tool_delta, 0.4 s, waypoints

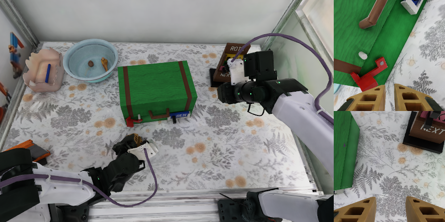R 235 536 375, -14 82 56, 97 0 24, 29. L -70 639 241, 24 39 89, 55 70 -46, 8. Camera 702, 5 88 48, 100 -6 0

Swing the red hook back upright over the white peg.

R500500500500500500501 L487479492503497445492
